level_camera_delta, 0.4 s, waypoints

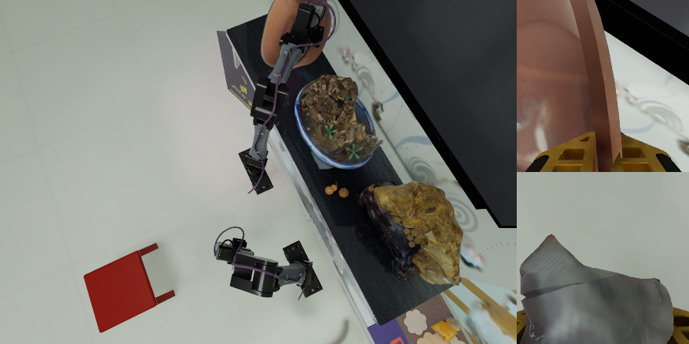R -113 1193 -114, -26 96 5, 20 0 98, 61. L 238 805 748, 59 50 64, 80 -29 -52, 4. Camera 1055, 0 98 22, 100 0 0

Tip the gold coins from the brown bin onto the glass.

R500500500500500500498 L531478497503515480496
